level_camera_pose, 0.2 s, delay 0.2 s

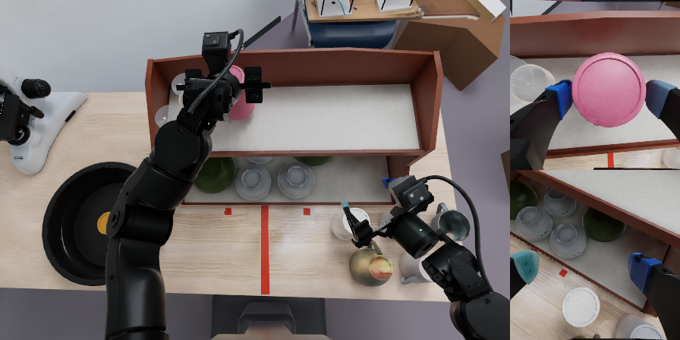R 185 603 123, -39 60 70, 87 0 49, 87. L -78 528 335, 6 81 58, 100 -5 -4, 64. Camera 850, -5 96 28, 100 6 0
R546651281461560570587500549087 L481632334506581558600495496064

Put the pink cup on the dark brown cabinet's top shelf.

R546651281461560570587500549088 L482635338501582557600500499023
